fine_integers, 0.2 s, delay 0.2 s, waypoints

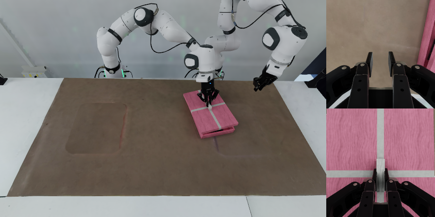R 453 263 101, 50 18 -85, 22 -97 -8, 15. L 413 537 204, 0 0 -100, 20 -98 1, 28. Camera 1056 -56 894, -58 4 -81, 2 100 3
45346,26291,10146,-28830,-2820,-8049,1518,41262,53650,20445,31209,3126,15,2816

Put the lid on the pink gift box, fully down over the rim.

46313,28536,8063,-29015,-2710,-7705,12,41267,53652,20539,31238,3234,-31,2755
